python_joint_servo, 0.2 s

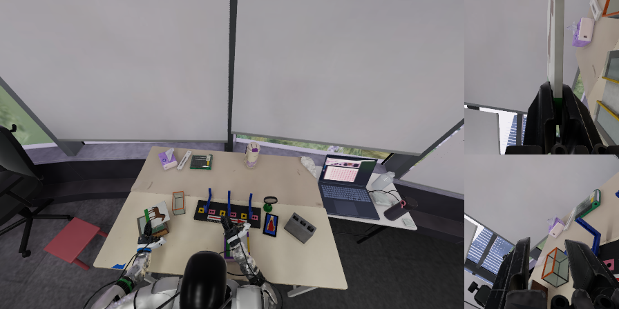R joints -11 -28 25 -39 78 2 -22, 300 -22 197, 85 51 14, 40 -43 -81, 32. L joints 36 74 3 -27 8 19 44, 255 325 158, 98 16 10, 12 -10 -99, 5. Camera -56 -62 1019, 67 3 -74, 8 -100 3
right.servo_j([-0.193, -0.492, 0.430, -0.675, 1.359, 0.028, -0.380])
right.gripper.move(0.032)
left.servo_j([0.635, 1.287, 0.046, -0.469, 0.145, 0.326, 0.771])
left.gripper.move(0.005)

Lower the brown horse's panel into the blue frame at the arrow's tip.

right.servo_j([-0.197, -0.482, 0.439, -0.672, 1.358, 0.028, -0.380])
right.gripper.move(0.031)
left.servo_j([0.349, 1.220, -0.202, -0.618, 0.244, 0.509, 0.762])
left.gripper.move(0.000)
